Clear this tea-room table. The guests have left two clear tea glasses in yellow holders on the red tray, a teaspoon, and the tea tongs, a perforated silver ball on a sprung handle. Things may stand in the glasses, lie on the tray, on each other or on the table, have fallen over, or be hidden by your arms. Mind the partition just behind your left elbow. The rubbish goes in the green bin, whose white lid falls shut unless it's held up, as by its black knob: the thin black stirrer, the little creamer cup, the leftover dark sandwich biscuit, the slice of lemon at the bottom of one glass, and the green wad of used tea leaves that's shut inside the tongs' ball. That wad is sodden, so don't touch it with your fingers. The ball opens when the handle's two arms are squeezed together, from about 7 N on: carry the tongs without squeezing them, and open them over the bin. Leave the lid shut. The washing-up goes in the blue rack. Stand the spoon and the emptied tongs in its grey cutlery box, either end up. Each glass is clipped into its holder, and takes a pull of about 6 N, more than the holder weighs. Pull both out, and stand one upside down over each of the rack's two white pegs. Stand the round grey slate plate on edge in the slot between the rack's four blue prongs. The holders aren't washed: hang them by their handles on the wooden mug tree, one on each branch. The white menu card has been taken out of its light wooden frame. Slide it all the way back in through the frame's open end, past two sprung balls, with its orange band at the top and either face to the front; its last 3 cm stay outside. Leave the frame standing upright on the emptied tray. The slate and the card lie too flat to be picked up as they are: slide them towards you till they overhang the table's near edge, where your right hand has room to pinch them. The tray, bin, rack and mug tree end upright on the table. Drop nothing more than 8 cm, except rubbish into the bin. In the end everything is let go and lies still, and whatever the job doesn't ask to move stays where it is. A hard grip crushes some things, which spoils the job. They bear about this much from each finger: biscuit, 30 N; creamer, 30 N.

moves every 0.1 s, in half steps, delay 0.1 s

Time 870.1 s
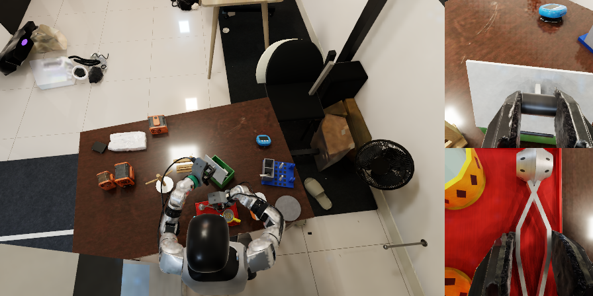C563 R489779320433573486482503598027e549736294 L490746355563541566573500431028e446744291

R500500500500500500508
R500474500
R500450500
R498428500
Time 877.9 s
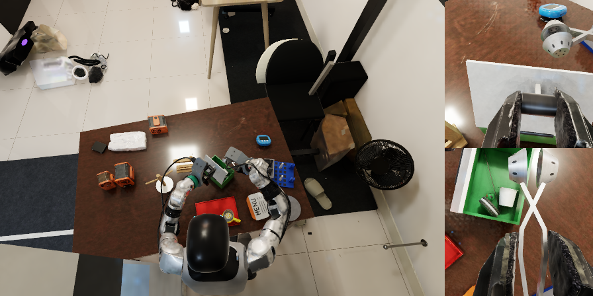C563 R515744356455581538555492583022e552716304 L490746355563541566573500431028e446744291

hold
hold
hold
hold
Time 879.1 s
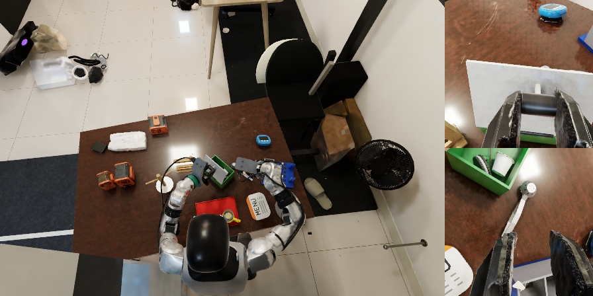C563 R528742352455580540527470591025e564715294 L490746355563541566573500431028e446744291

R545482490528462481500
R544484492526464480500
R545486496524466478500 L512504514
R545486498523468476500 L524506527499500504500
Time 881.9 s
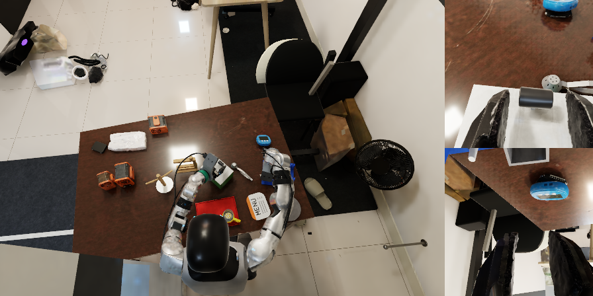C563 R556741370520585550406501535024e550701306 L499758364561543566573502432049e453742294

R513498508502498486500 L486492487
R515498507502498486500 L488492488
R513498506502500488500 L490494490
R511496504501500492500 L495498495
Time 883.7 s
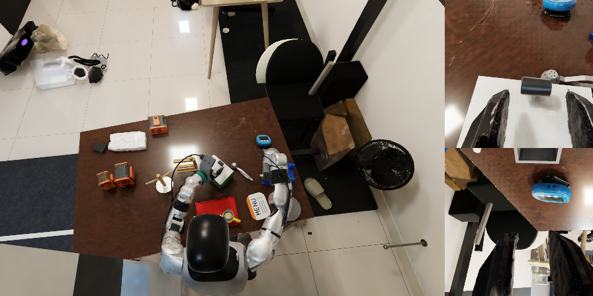C563 R555744371521584550403511522024e549701307 L497756362561543566573501432049e451743293

R470546486482456489500
R472544487484456489500
R470542484484456489500
R466544484484456489500
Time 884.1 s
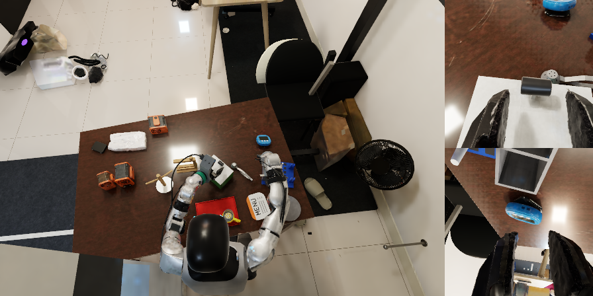C563 R550751369513587547401516498024e547702308 L496756362561543566573501432049e451743293

R465544479484458489506
R464544475484458489506
R459544466484458489505
R456544462484456489500
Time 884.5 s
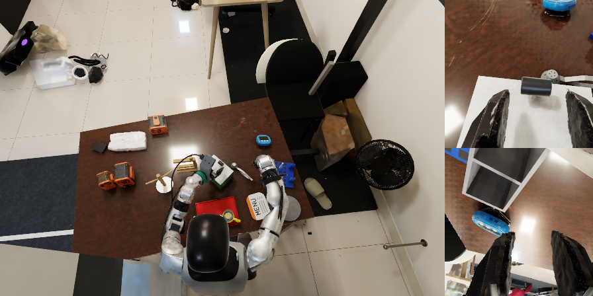C563 R543758366506591541407520469029e546703308 L496756362561543566573501432049e451743293

R456540462485458491500
R464534465487464492500e498492500
R471528470489472492500e496490501
R482522476491484496500
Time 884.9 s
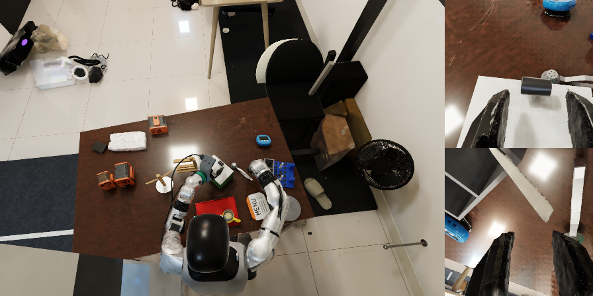C563 R536763361503593536418523447030e547703308 L496756362561543566573501432049e451743293

R484520479492488499500
R482514485494488499500
R480514484494488499500
R484512487494488499500
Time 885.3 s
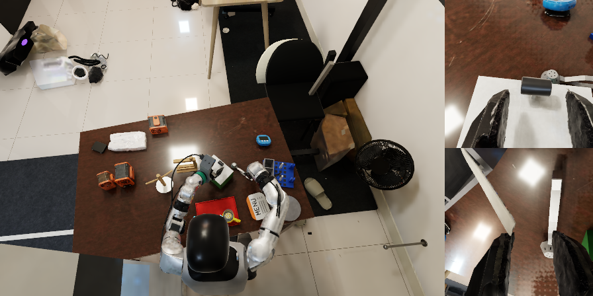C563 R533765358502595532423521440030e546703308 L496756362561543566573501432049e451743293

R484510487496488499500
R486510489496488497500
R486510489498490498500e491488503
R491508492498492498500e489488502
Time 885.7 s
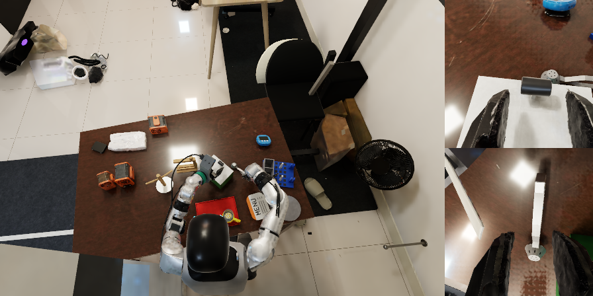C563 R531767356501595530427521435030e546703308 L496756362561543566573501432049e451743293

R493508493
R497510493
R494504497
R496502497
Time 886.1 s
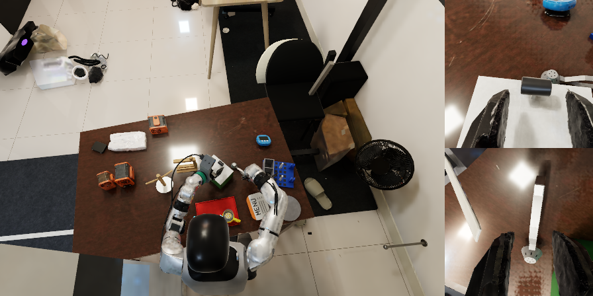C563 R531767355501595530429522433030e545701308 L496756362561543566573501432049e451743293

R494502497
hold
hold
hold
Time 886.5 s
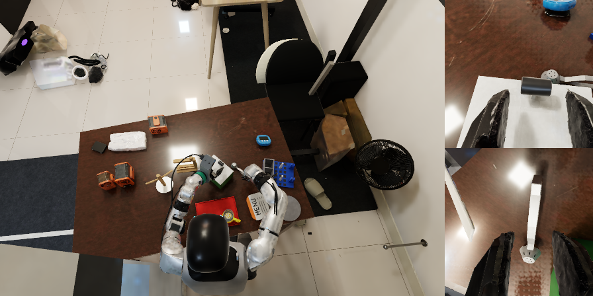C563 R530768355500595530429521433030e545702308 L496756362561543566573501432049e451743293

R497516504
R497532508500502498500
R498542512
R503542515
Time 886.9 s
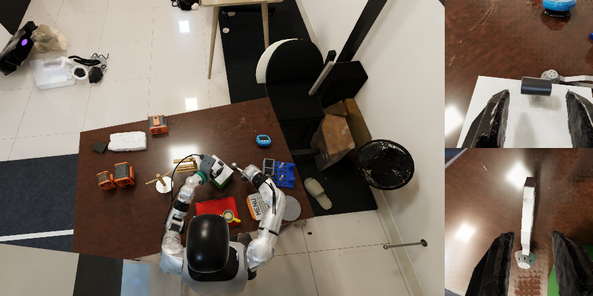C563 R528772355500596529428520433030e543705309 L496756362561543566573501432049e451743293

R507538516503502494500
R507534516503502494500
R510524512503502494500
R512516510
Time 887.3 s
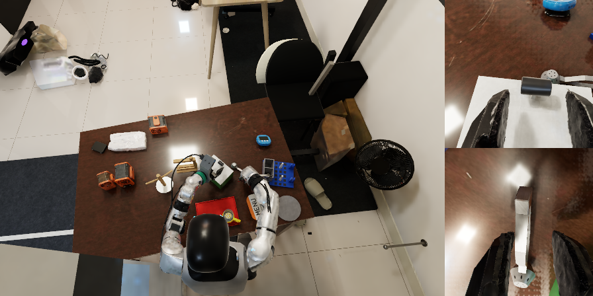C563 R527779357501596529428520434030e539709310 L496756362561543566573501432049e451743293

R513506506
R509504504
R510502502501500496470
R512502502501500496470
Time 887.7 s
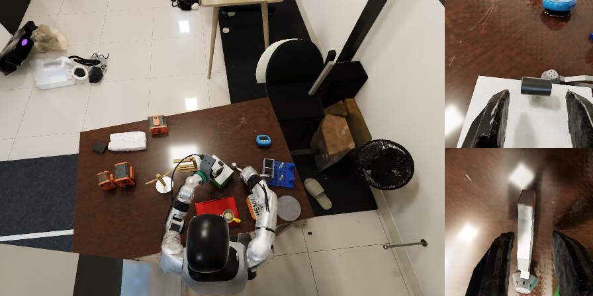C563 R528779358501595530427521435017e538711310 L496756362561543566573501432049e451743293

R510502502501500496483
R510502500501500496492
R508502499500500498492
R506504499500500498492
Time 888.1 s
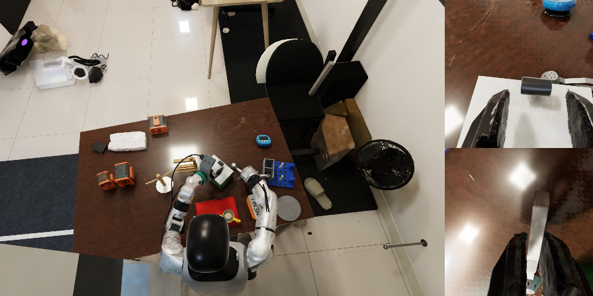C563 R528779358502595530428522435009e539710310 L496756362561543566573501432049e451743293

R505482495
R504462489
R497446483
R482440485e517444495
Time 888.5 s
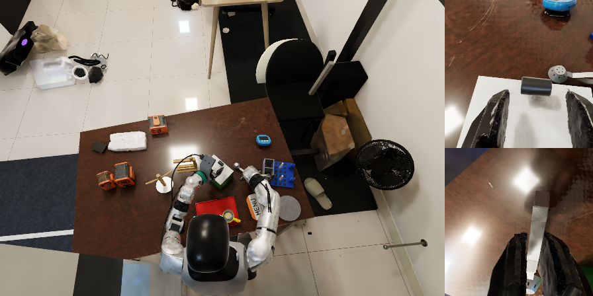C563 R531774357505595531428525435009e541707310 L496756362561543566573501432049e451743293

R479460490499498506492e507460497
R485484491
R493500495
R490496500
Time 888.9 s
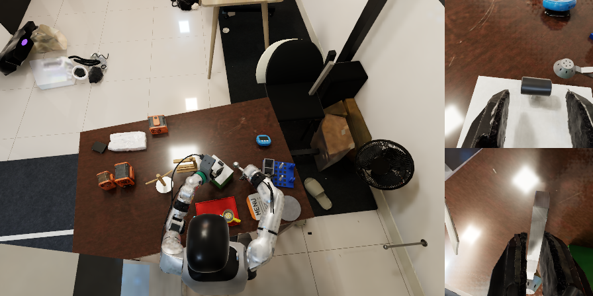C563 R530770355504595530429524434009e542702309 L496756362561543566573501432049e451743293

R491494503
R491494503
R491494503
R493494503
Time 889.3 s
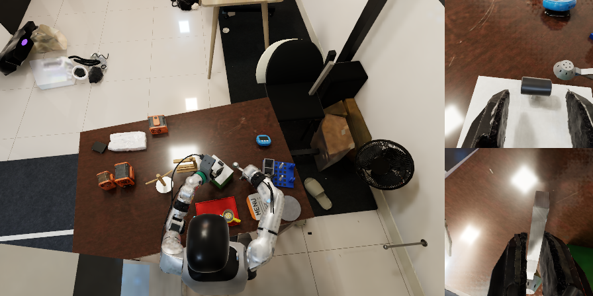C563 R530770355504595530428523434009e542702309 L496756362561543566573501432049e451743293

R495496503
R498498502
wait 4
R502494502503514509492
R503488507503528517492
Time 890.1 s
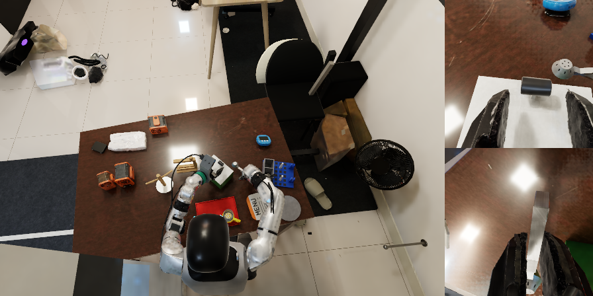C563 R529769356502595531427523436008e543702309 L496756362561543566573501432049e451743293

R503486507504538523492
R503490505504540525492
R505488507503542527492
R501488506503540527492
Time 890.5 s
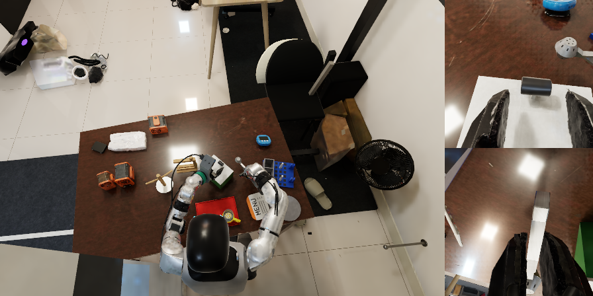C563 R531766357497594534412514455008e547702308 L496756362561543566573501432049e451743293

R499486508505540527492
R501486508505540527492
R497486506505540529492
R495486505505540529492
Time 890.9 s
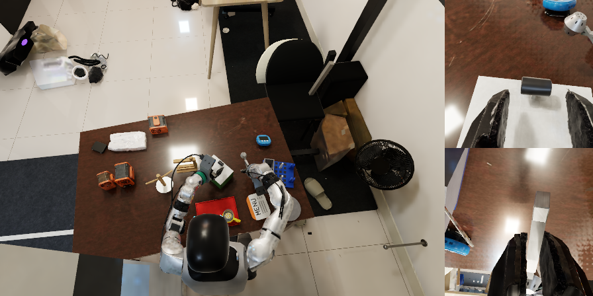C563 R532763359492592539402501478008e551702306 L496756362561543566573501432049e451743293

R497486508505540529492
R495486507505538529492
R495486507505538529492
R497484508505540529492
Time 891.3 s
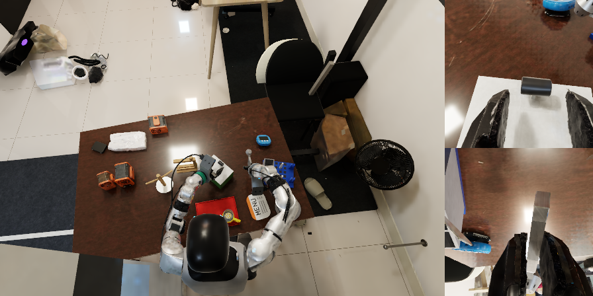C563 R534761360489589545401487502008e555703303 L496756362561543566573501432049e451743293

R496482509505540529492
R496482509505540529492
R496484509505538529492
R497484508505538529492
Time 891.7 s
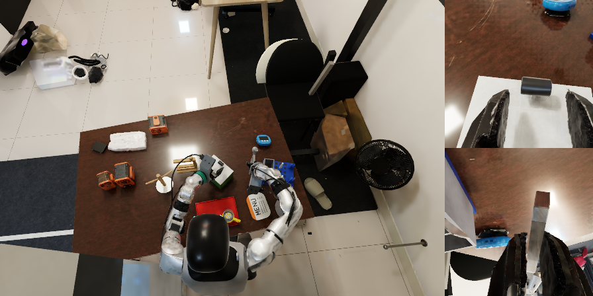C563 R535758362488586550406474522008e558704301 L496756362561543566573501432049e451743293

R499482508504538531492
R501482508504538531492
R500482510504538533492
R501482508504536533492
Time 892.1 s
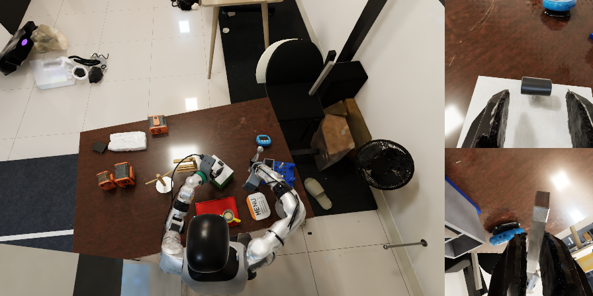C563 R536756364487581556421457543008e561705299 L496756362561543566573501432049e451743293

R503482509504536533492
R503482509504536533492
R503482509502536535492
R504482509502534535492
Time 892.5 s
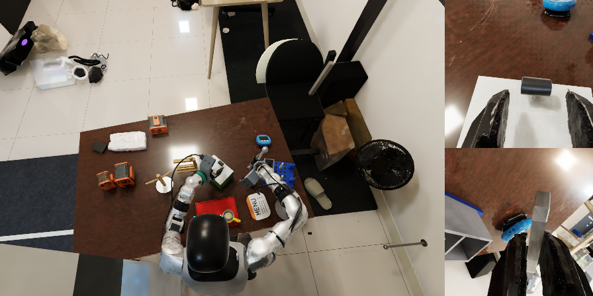C563 R537753365485578561440443557008e563707297 L496756362561543566573501432049e451743293

R505482507502534535492e510518488
R505482507504534535492e510518488
R504476509503534537492
R502474511503532537492
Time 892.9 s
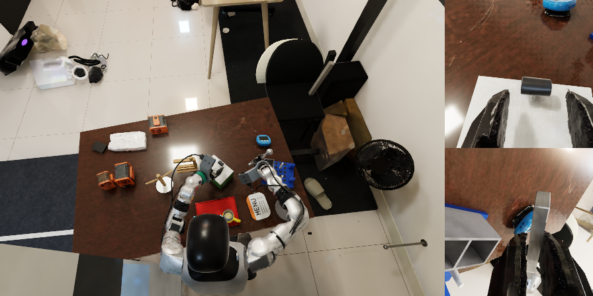C563 R539751366484574565465434566008e564709295 L496756362561543566573501432049e451743293

R506478509503530539492
R507480507503530539492
R509480508501530539492
R507478507501530539492
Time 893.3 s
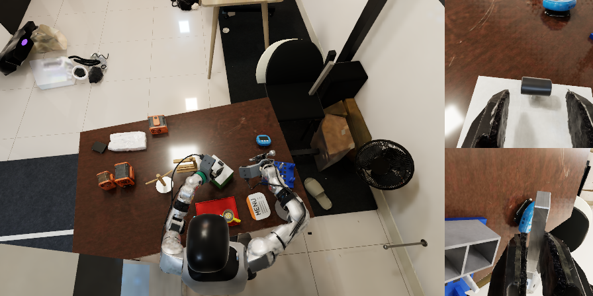C563 R540749367481570569492429570008e565710294 L496756362561543566573501432049e451743293

R509480508501530539492
R511480508503530539492
R511480508503528541492
R511480508503526541492
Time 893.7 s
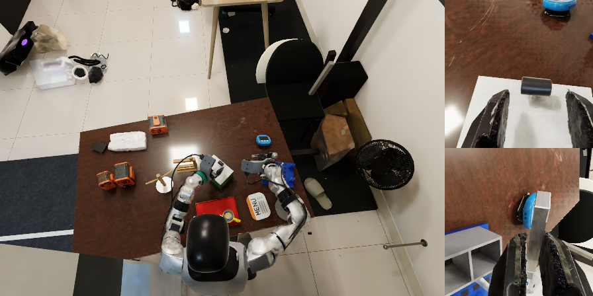C563 R543746368480566573520430569008e566711293 L496756362561543566573501432049e451743293

R513478508502526543492
R515478509504528543492
R515478509504528543492
R515478509504528543492
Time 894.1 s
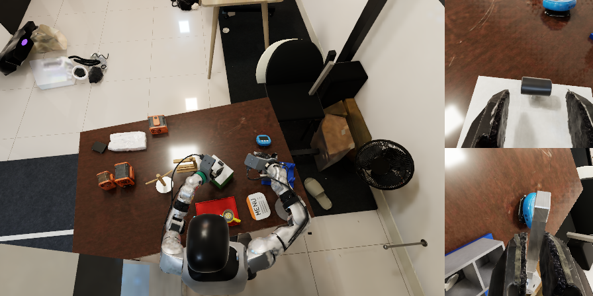C563 R544744369476560577546438563008e567713291 L496756362561543566573501432049e451743293

R513478508504526543492
R513480508504526543492
R515480509505526541492
R515480509502526543492
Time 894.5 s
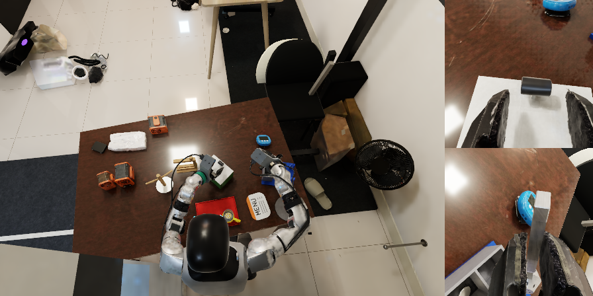C563 R548742371476553581569451552008e567714290 L496756362561543566573501432049e451743293

R515480507502528543492
R515480507502528543492
R515480505504526543492
R515480507504526543492e495526495
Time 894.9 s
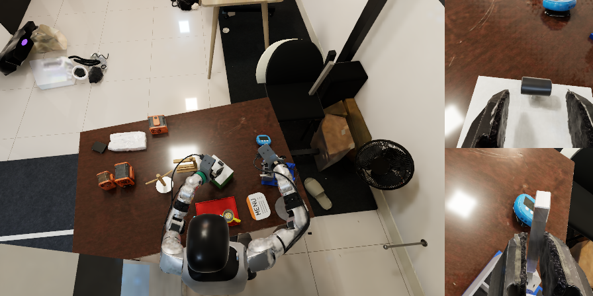C563 R550739372478547585587469539008e567717290 L496756362561543566573501432049e451743293

R517480507504526543492e494526497
R517478507505528541492
R516480503503520527492
R506490501501508514492
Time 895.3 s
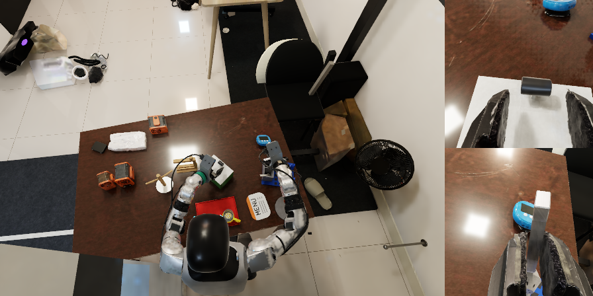C563 R552737374481541589596489525008e566720290 L496756362561543566573501432049e451743293

R502494498
R500496498
R496494499
R496494499
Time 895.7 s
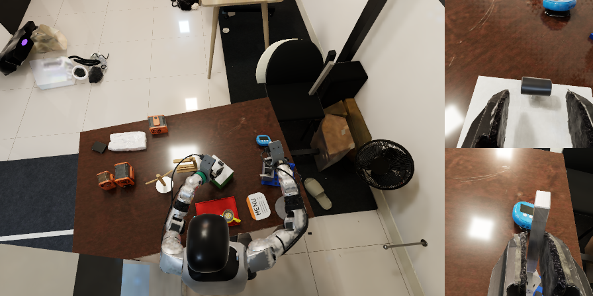C563 R553737373482541589597491524008e566720290 L496756362561543566573501432049e451743293

R498496500
hold
hold
hold
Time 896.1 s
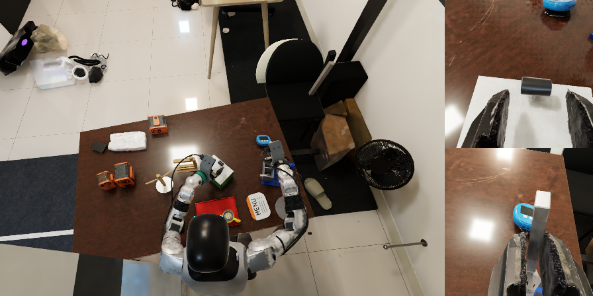C563 R553736373481541589597491524008e566721289 L496756362561543566573501432049e450744292

R498506498 L499494471498512502500
R499514496 L497486440495522503500
R499518496498500500492 L498480422495528505500
R498520498 L505478416493532505500
R498524498498502500492 L504480413493532505500
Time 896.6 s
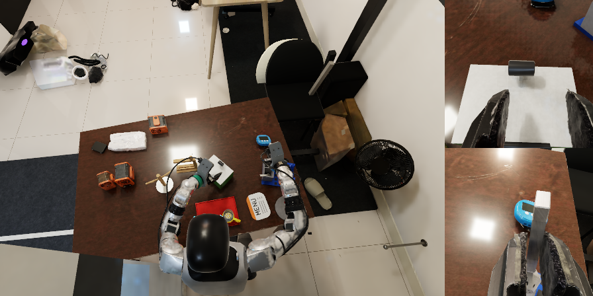C563 R552738373481541589597492525008e566722288 L495753352568546557564501423049e445744290

R501526496 L503482417493530505500
R500532498 L503486415493532505500
R498536500 L501488415493534507500
R500532502 L498492431493526505500
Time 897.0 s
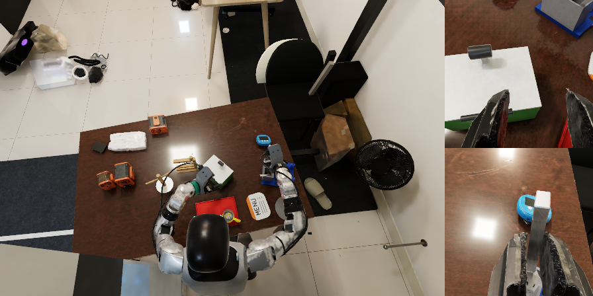C563 R552743372480541589597494524008e566724288 L494751338575551542548501412049e439742288

R504538501 L501498429495530507517
R504544501 L502506423494534509517
R504538499 L500508443497524508510
R504534501 L508514443494528509500
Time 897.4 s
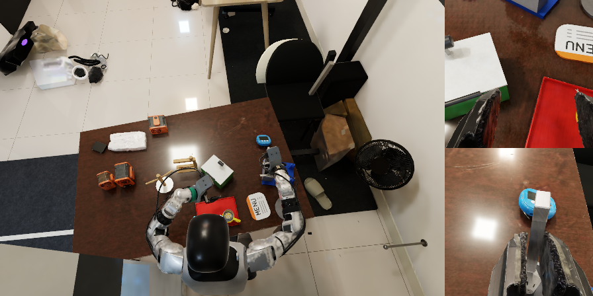C563 R552749372481541589597494524008e565726288 L494750326579555527532501405065e434740287

R504536501 L507520438496530511500
R502538500 L507528426495538515500
R504532499 L510528425497540516500
R502518498 L510530425497542516500
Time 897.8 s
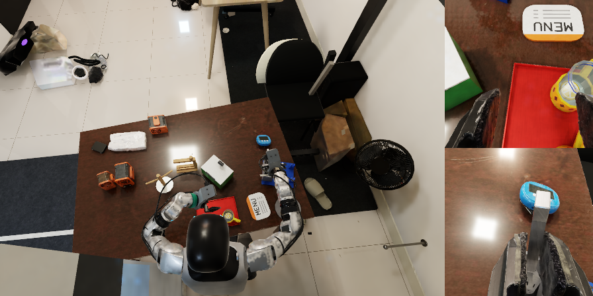C563 R552753372481541589597494524008e564728287 L495753317578561513515502401065e431739286

R502512498 L509530428497540516500
R500510498496498497516 L504520454498526510500
R500510498496498497516 L501512482499510506500
R500508498496500497513 L498504500
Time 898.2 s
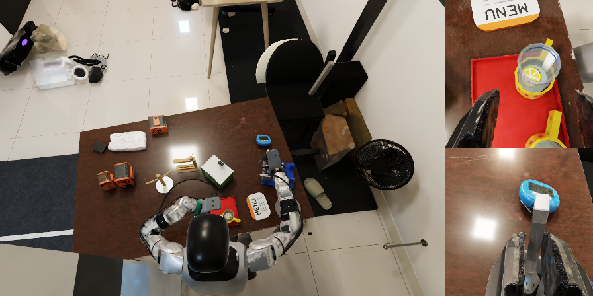C563 R552754372481541589597494524016e563729287 L497757306574567496494500400065e430737286

R500506500 L497502504
R500506500 L497502506
L497502506
L497502506
